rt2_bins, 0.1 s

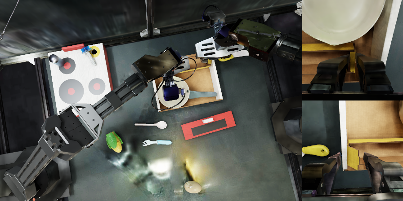R 293 -187 53, -1 6 -100, 0 100 6, 39. L 291 -21 20, 7 1 -100, 0 100 1, 7. Camera 131 54 767, 7 -2 -100, -19 -98 0

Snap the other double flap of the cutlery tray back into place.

0 128 126 129 128 128 128 165 128 128 128 128 128 128 255
